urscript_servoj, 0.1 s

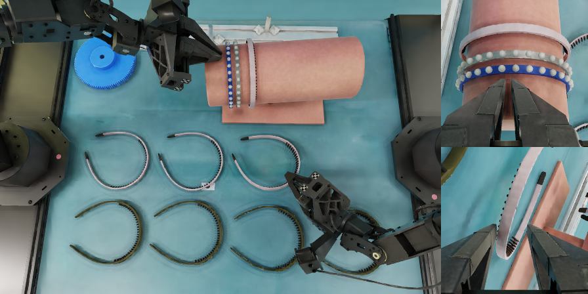R joints 40 14 47 -76 59 54, -53 -133 51, 60 59 -55, 37 40 84, 26. L joints 28 -5 31 110 -23 -98, 152 25 211, 5 -84 -53, -100 -6 -1, 0. Camera -149 2 690, 26 3 -96, 1 -100 -2
servoj([0.7067, 0.2454, 0.8184, -1.3231, 1.0244, 0.9362]) # right
rq_move(146) # right
servoj([0.4963, -0.0913, 0.5472, 1.9280, -0.3948, -1.7123]) # left
rq_move(255) # left

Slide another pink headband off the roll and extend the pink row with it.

servoj([0.7036, 0.2374, 0.8097, -1.3185, 1.0198, 0.9325]) # right
rq_move(144) # right
servoj([0.4974, -0.0790, 0.5600, 1.9359, -0.4003, -1.7124]) # left
